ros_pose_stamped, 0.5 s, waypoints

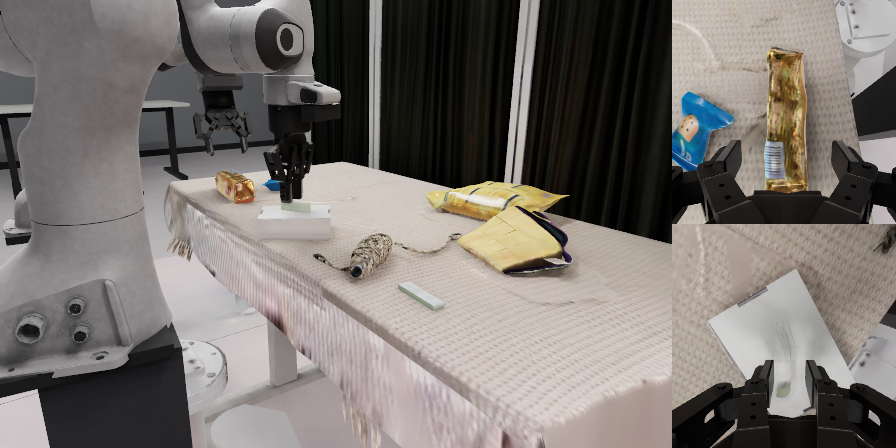R 331 -3 81, 0 0 -100, -82 -58 0, 26. L 314 373 108, 0 -42 -91, -100 0 0, 72. Camera 6 -824 287, 43 85 -29, 89 -45 0
right_pose: {position: {x: 0.3307, y: -0.0030, z: 0.0812}, orientation: {x: -0.888, y: 0.460, z: 0.003, w: 0.000}}
right_gripper: {position: 0.0264}
left_pose: {position: {x: 0.3144, y: 0.3726, z: 0.1082}, orientation: {x: 0.690, y: -0.691, z: 0.154, w: 0.153}}
left_gripper: {position: 0.0717}

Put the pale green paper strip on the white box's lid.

right_pose: {position: {x: 0.3302, y: -0.0036, z: 0.1434}, orientation: {x: -0.886, y: 0.463, z: 0.000, w: 0.002}}
right_gripper: {position: 0.0848}
left_pose: {position: {x: 0.3144, y: 0.3725, z: 0.1082}, orientation: {x: 0.690, y: -0.691, z: 0.154, w: 0.153}}
left_gripper: {position: 0.0850}
